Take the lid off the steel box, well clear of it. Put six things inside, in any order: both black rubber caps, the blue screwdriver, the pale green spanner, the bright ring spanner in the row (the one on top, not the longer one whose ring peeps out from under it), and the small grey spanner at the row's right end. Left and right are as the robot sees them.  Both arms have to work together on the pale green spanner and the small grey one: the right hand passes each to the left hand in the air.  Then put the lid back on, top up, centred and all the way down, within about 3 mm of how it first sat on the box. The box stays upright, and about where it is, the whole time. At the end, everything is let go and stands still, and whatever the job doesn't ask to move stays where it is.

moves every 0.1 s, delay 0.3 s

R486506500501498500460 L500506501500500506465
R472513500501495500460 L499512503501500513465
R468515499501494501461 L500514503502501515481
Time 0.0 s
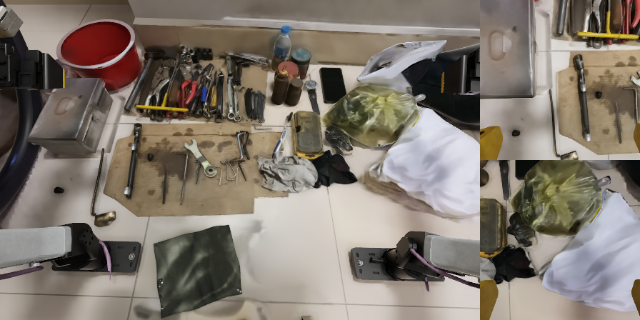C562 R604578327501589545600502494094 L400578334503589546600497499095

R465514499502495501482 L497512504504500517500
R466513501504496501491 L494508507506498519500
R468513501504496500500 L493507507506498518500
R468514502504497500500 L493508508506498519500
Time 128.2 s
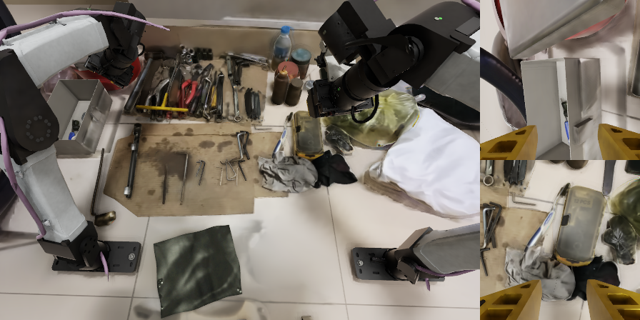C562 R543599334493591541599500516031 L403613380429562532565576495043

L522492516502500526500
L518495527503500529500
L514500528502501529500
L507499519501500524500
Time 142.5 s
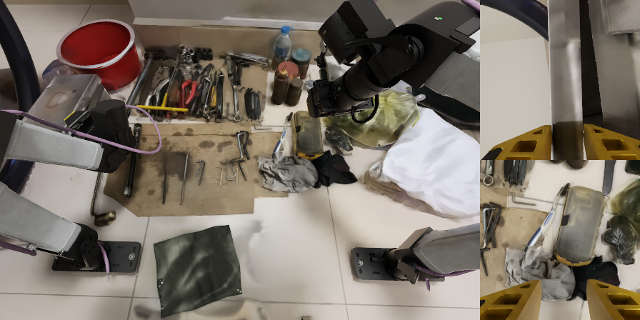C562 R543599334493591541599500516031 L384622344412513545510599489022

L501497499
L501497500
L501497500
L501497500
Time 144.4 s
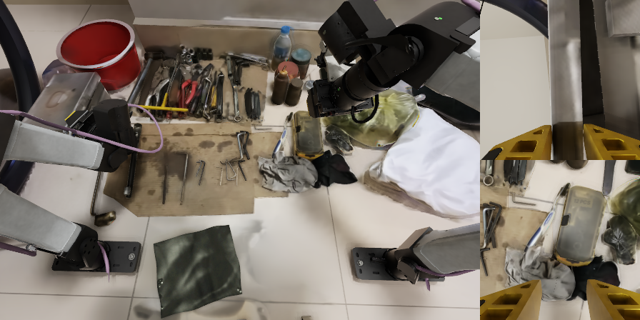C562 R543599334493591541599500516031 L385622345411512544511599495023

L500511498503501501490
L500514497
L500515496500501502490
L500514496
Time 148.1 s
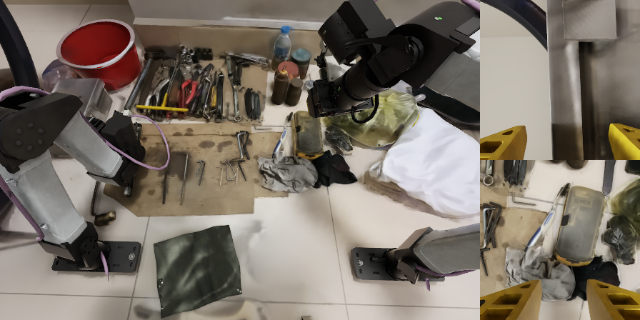C562 R543599334493591541599500516031 L386632344411507546507600498059

hold
hold
L502498499
L505498498
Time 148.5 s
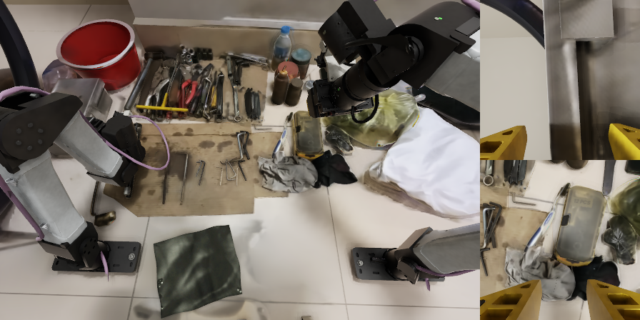C562 R543599334493591541599500516031 L386632344411508546507600498059

L510497495501503500500
L515496493501505500500
L517496489501506500500
L515496489501506500500
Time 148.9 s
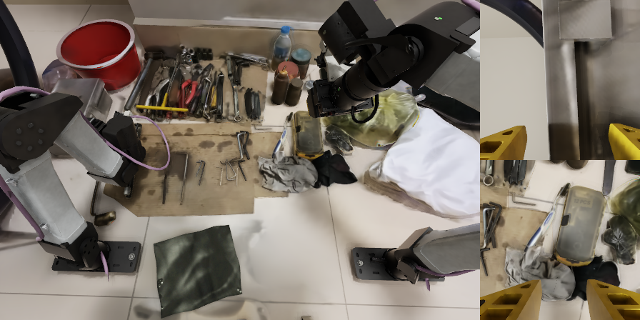C562 R543599334493591541599500516031 L386632344412508546508600498059

L512495490502505500500
L509495491502503500500
L508494492503502500500
L508494492503502500500
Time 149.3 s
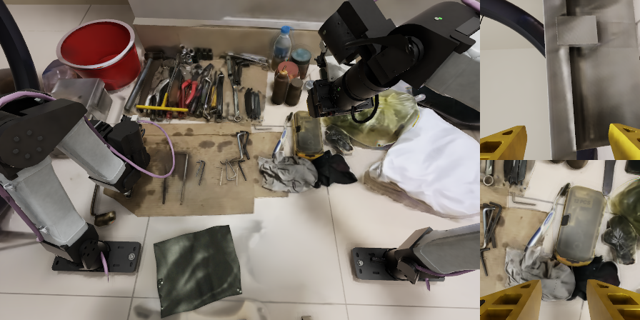C562 R543599334493591541599500516031 L392632342416508554507600496059

L507495492502502500500
L506495491502502500500
L504494493
L502495494
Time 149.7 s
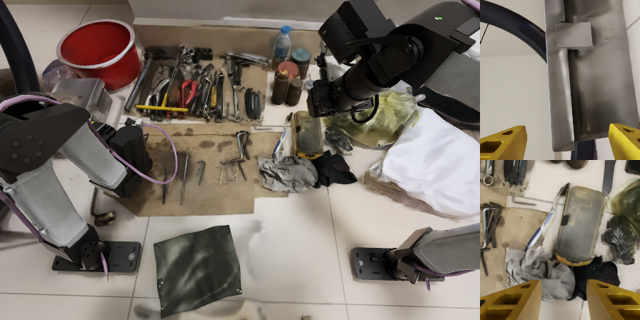C562 R543599334493591541599500516031 L395632341418508557507600496059

L500496495
L499496495
L498497495
L498497495
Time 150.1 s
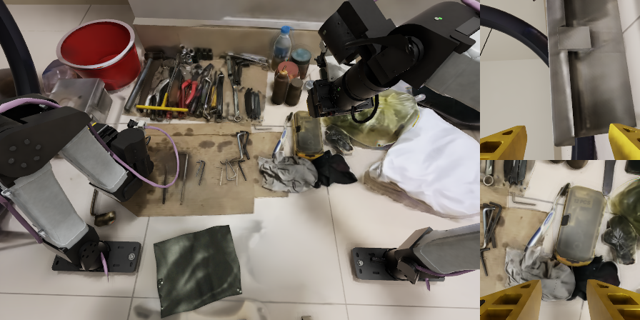C562 R543599334493591541599500516031 L397631340420508559507600497059

L499497496
L499497497
L500498499
hold
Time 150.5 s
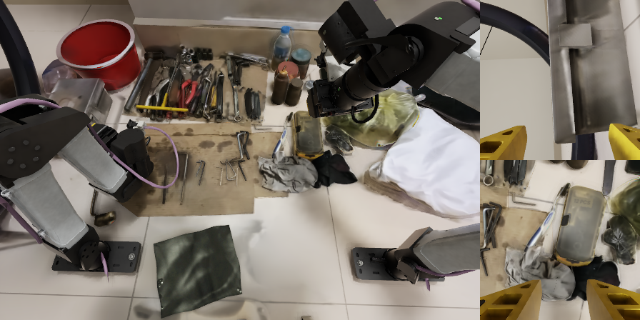C562 R543599334493591541599500516031 L397631339419508559507600497059

hold
hold
hold
hold
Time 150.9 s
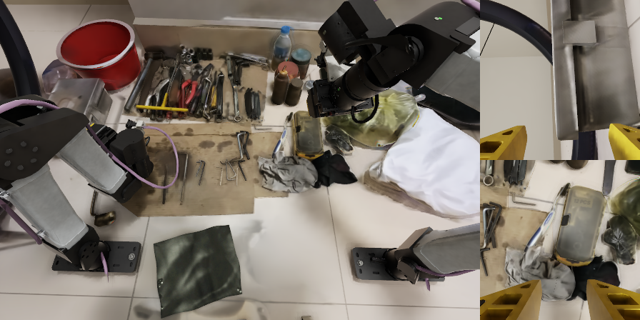C562 R543599334493591541599500516031 L397630339419507558507600498059

hold
hold
hold
hold
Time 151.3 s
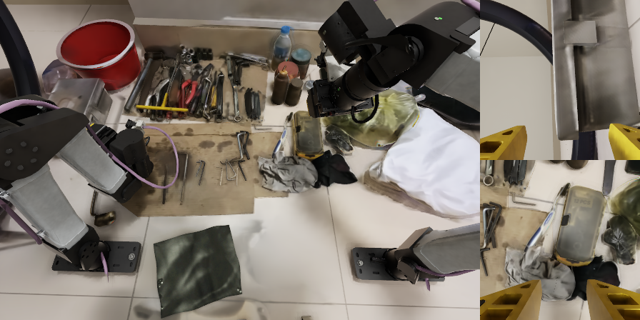C562 R543599334493591541599500516031 L397630339419507558507600498059

hold
hold
hold
hold
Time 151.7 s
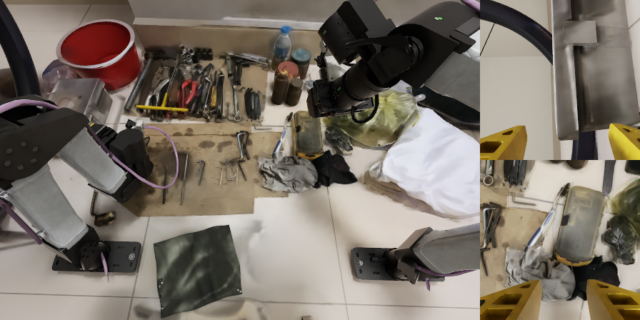C562 R543599334493591541599500516031 L397630339419507558507600498059

hold
hold
hold
hold
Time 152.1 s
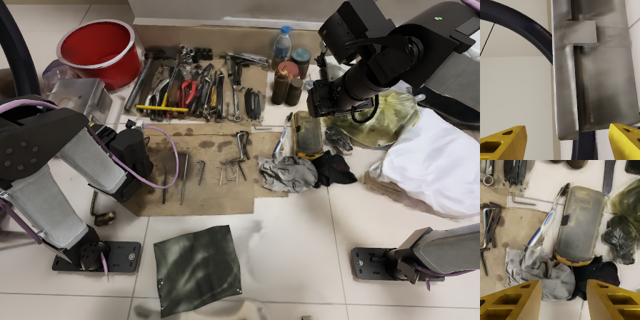C562 R543599334493591541599500516031 L397630339419507558507600498059

done
